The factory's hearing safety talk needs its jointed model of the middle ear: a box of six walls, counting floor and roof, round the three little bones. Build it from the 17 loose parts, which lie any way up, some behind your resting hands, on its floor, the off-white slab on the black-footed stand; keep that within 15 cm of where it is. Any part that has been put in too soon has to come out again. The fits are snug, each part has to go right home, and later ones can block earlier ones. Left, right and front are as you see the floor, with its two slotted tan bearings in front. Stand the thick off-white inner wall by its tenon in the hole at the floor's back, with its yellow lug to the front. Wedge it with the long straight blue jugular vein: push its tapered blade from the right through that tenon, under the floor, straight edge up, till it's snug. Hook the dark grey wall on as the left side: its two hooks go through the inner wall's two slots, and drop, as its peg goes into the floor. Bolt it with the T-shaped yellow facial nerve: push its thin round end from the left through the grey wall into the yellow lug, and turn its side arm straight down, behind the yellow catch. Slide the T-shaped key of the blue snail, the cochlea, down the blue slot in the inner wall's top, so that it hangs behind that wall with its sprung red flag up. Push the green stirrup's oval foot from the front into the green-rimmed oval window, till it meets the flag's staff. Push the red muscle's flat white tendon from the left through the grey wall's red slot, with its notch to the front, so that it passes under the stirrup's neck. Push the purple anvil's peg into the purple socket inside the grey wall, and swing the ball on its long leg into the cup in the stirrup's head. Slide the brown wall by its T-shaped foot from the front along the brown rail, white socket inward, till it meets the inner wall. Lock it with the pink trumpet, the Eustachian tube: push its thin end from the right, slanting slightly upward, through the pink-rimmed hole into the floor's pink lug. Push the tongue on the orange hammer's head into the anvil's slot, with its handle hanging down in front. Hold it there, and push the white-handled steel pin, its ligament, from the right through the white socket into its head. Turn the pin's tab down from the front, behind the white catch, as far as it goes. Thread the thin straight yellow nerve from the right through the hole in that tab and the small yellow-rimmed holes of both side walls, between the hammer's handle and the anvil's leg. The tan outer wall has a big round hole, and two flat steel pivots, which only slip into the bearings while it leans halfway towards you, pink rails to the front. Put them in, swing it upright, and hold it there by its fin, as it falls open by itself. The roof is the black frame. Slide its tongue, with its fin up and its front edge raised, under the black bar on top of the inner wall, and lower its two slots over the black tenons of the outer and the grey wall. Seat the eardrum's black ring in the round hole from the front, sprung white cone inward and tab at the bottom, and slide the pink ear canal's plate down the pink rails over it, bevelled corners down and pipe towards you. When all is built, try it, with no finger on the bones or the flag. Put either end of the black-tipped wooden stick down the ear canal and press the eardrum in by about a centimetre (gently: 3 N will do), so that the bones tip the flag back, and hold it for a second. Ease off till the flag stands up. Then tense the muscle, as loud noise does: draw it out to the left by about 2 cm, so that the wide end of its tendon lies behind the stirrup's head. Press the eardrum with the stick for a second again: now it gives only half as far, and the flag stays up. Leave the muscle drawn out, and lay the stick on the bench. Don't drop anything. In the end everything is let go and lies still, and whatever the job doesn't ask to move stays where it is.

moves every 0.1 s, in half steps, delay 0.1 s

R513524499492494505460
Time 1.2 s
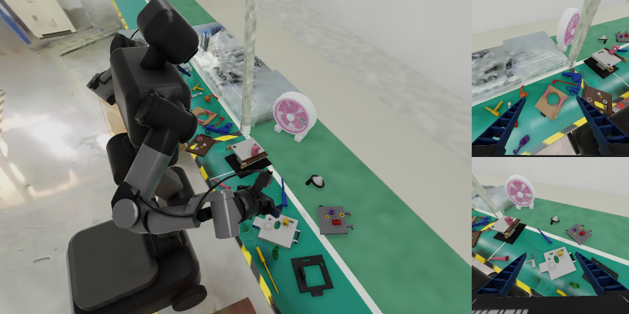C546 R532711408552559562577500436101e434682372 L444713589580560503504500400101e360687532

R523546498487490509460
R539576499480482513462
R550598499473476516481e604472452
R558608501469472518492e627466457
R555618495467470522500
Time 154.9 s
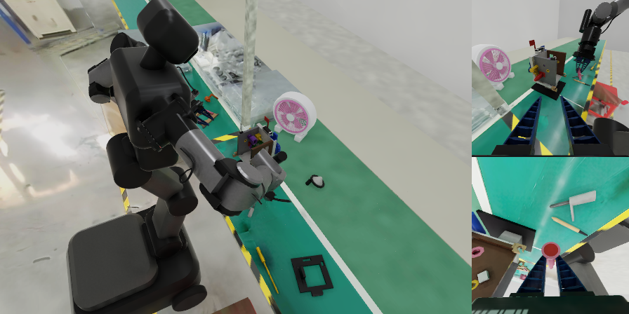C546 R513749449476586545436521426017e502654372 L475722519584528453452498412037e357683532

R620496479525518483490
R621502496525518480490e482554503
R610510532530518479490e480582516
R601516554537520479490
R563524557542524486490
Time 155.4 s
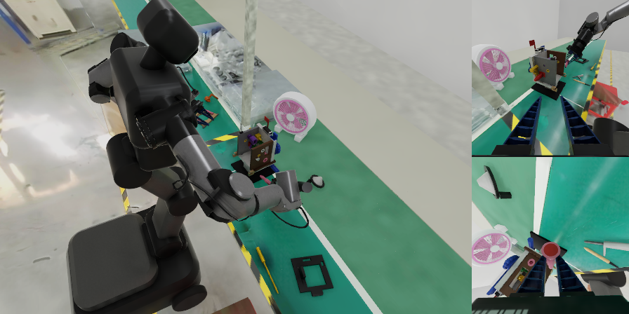C546 R543748451498573568434550444017e497664371 L475722519584528453452498412037e357683532

R534528550546528494490
R504526538539526501490
R490518534533524504490
R481502533518514502490
R474496533505506503490
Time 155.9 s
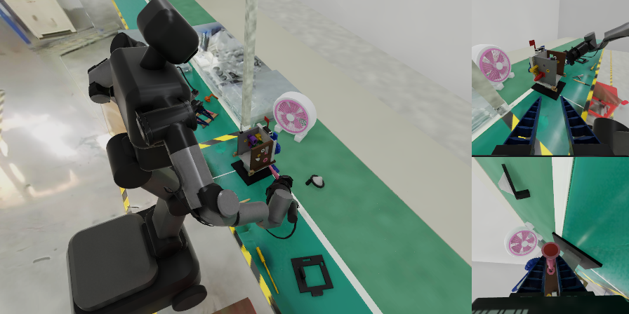C546 R549752463517546587429567478017e488684379 L475722519584528453452498412037e357683532

R482494522e487508499
R491502504e491508504
hold
hold
R497504498
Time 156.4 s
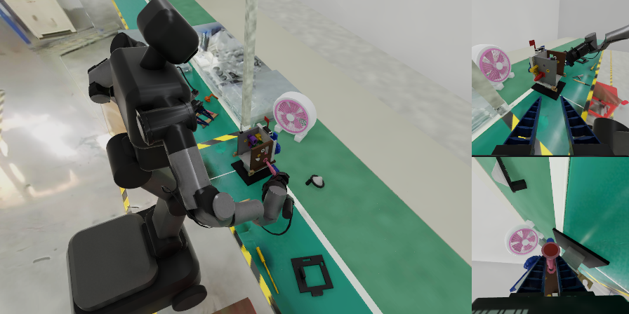C546 R546751467518545587429567480017e485686379 L475722519584528453452498412037e357683532

R497504498
hold
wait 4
R498498503
R496496510
R494496510
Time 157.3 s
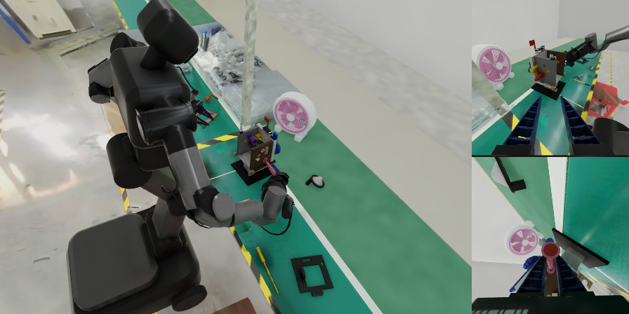C546 R546751467518545587428567480017e485686379 L475722519584528453452498412037e357683532

R493498507
R493498507
R493498507
R492498509
R493500507
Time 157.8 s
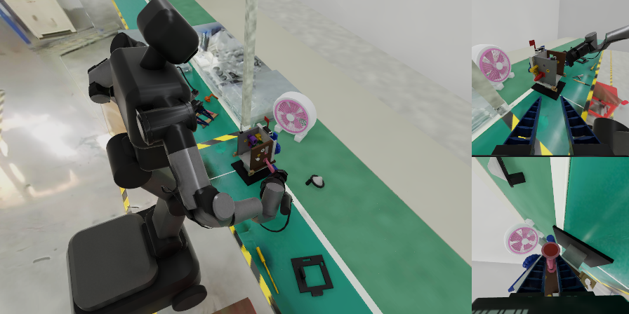C546 R545750470518545587428567480017e484686378 L475722519584528453452498412037e357683532

R492498509
R490496512
R489496514
R494498510
R494498510
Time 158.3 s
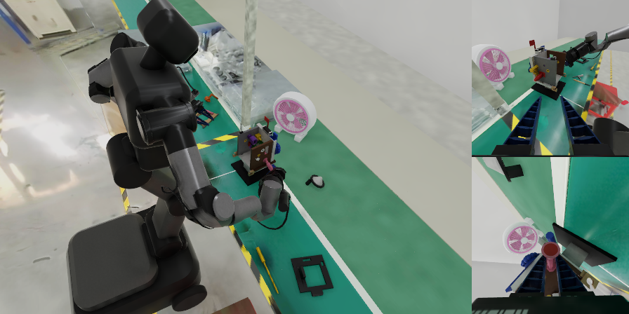C546 R543749472518545587428567480017e484685378 L475722519584528453452498412037e357683532

R493498507
R494496510
R495498508
R492498509
R494496510
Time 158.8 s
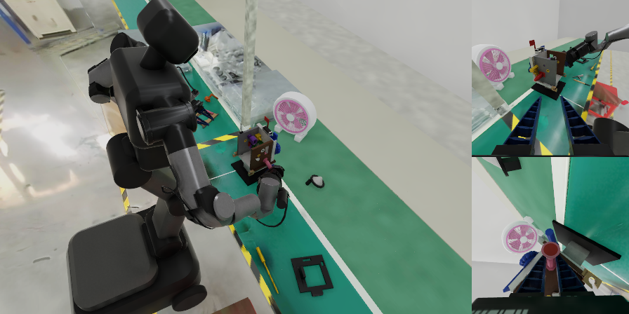C546 R542749474518545587428567480017e484685377 L475722519584528453452498412037e357683532

R494496510
R495498508
R496498507
R496498507
R496498507
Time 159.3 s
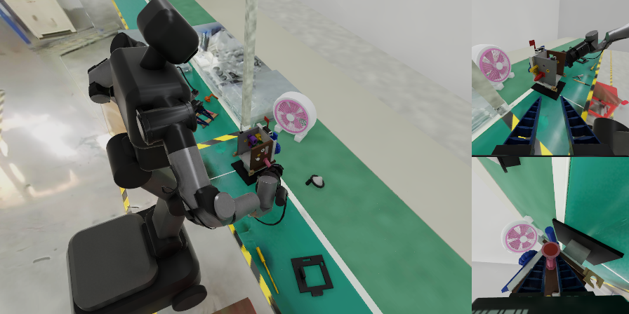C546 R541748476519546587428567480017e484685377 L475722519584528453452498412037e357683532

R494498506
R495498504
R495498504
R497498505
R497498505
R495498504500498500519 L499502528498498506500
R495498504500498500519 L499506554497496512500
R493488481500498500516 L495514594500494522500
R492478457 L491518615499492528500
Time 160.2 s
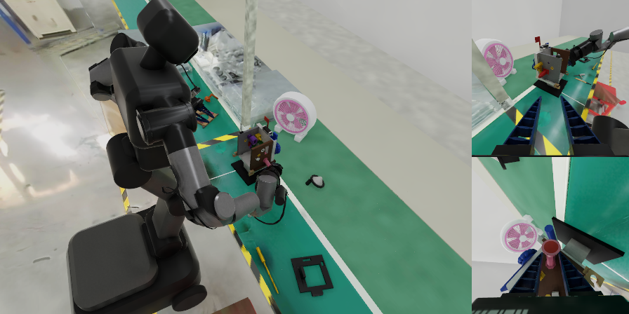C546 R540747476518546587428567480033e484683376 L475723526583532454454492411037e358682538

R490466437496498495500 L489522630502490534500
R487460430494496491500 L488524632501488539500
R493460455483490475506 L488526635507484542500e530456588
R496466483474482460506 L488526635507482545500e537454583
R497466498472476454500e521440475 L490524636507478545500
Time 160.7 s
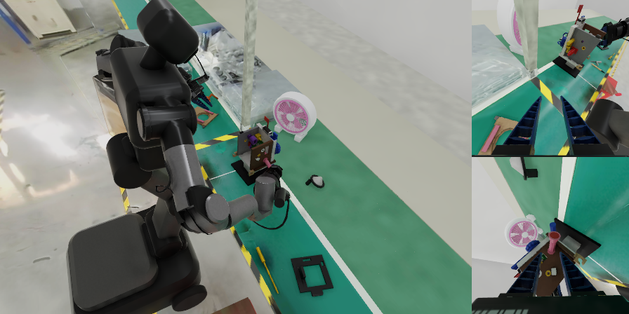C546 R539739464520550584439574470038e481673366 L471730558572560464471478407037e363672560

R496472495472474454500e521442482 L492524637508476548500
R498472489474472451500 L490526631508472548500
R494476484474470448500 L492524632511470547500
R491486477477470447500 L490526631512468545500
R487490473477468447500 L494522633514466542500
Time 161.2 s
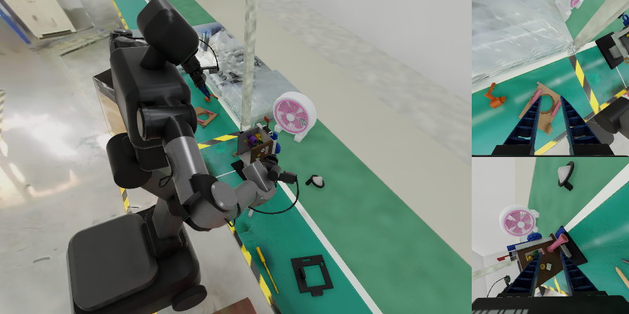C546 R539731462527559576487581442040e486658361 L468737592546587484507479403037e379660578

R486496465480470445500 L490526631516462538500
R483498463484470443500e470474481 L489526630518462535500
R474508455489476446500 L485538609515466529500
R470510455495476445500 L490546591514470523500
R461514457503474443500e521464504 L497556550508484514500
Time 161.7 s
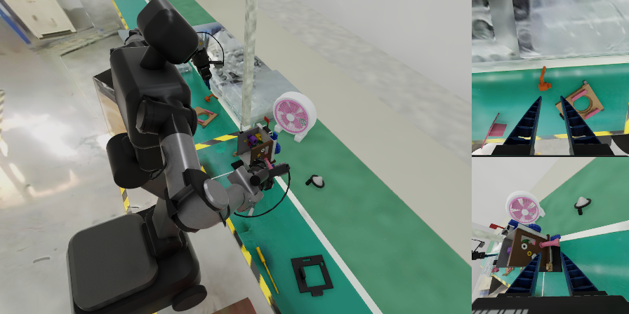C546 R536730453539553575542563434040e480651357 L463745624518598508542500409037e399661585

R450514456507464433500e500500500 L510558518502496504500
R445510463507462440500 L505536503
R461502473505466447500 L500512500
R483484482499460450500
R491478485491454454500
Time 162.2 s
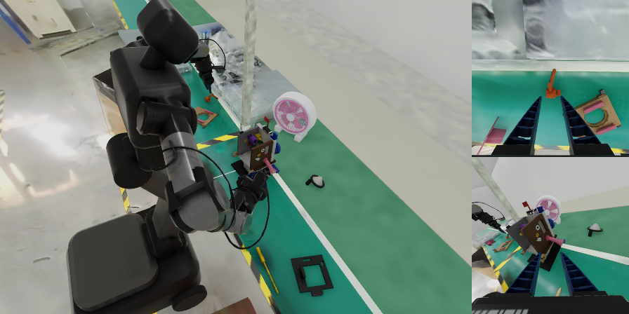C546 R526729446534527590585531458040e481651358 L464754628514598510546503411038e407666584

R503470476485448460500
R507474467482446465500
R513482461484454473500
R514488459487462483500
R510496473492480490500
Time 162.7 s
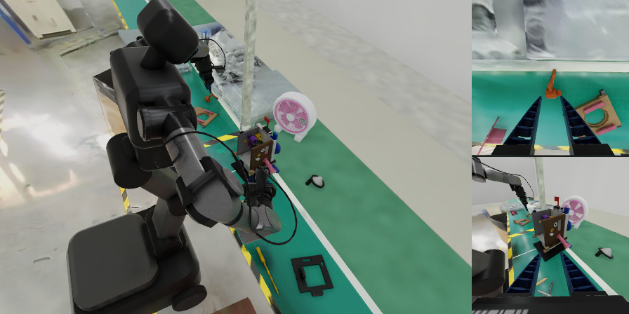C546 R524723439501532595600501499040e489645360 L464754629514598511546503411038e407666584

R511498490499496494500
hold
hold
hold
hold
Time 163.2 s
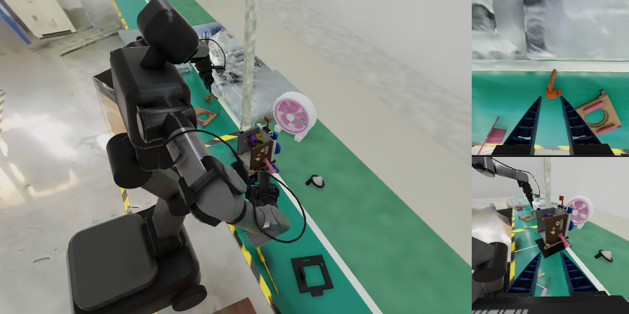C546 R525723437497533594600498504040e491645361 L464754629514598511546503411038e408667583

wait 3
L502518501
L502536504497500501500
L506544499
L509538501
L509536501
L507536500
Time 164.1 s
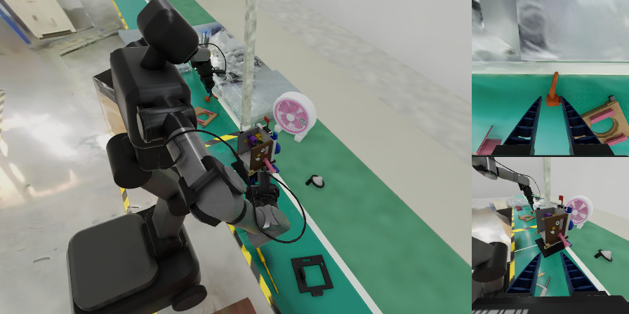C546 R525723437497533594600498504040e491645361 L465762630513599510546503411038e413670582

L504522498500498500462
L502506497500498500462
L501500498500500500476
L498502499500500500490
L498502499500500500490
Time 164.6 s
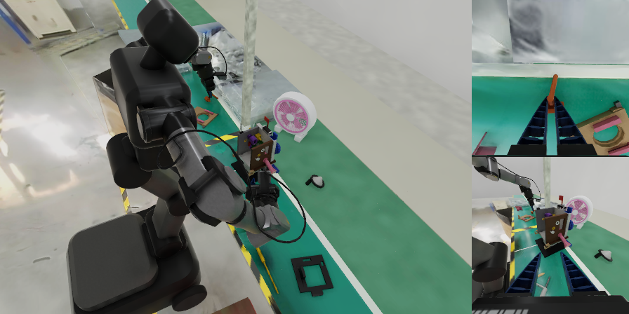C546 R525723437497533594600498504040e491645361 L465766630513599510547503412011e415672581

L499502497500500500490
L499484497
L499466497
L500456500
L500456500
L501474498
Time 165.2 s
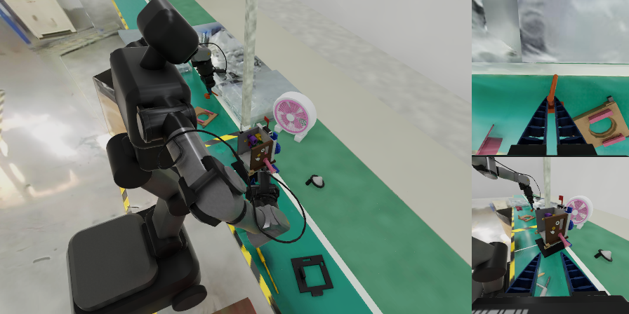C546 R525723437497533594600498504040e491645361 L465759630513599511546503411011e412669582

L501492498
hold
hold
hold
R493478515494500506488 L502492478495506492490
R485458528489502510488 L507482459494512487490
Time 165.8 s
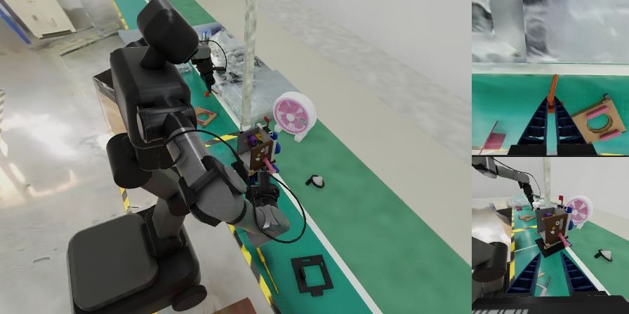C546 R525722437497534594600499504038e491642362 L466757629514598510546502411011e410668583

R467432552484504514492 L504476453495516485490
R452422569480506520500 L506474445495516482490
R438418584478502527500 L506472438494518480490
R433422588481500530500 L506470435492520479490
R436418594487496535500 L507466426492524476490
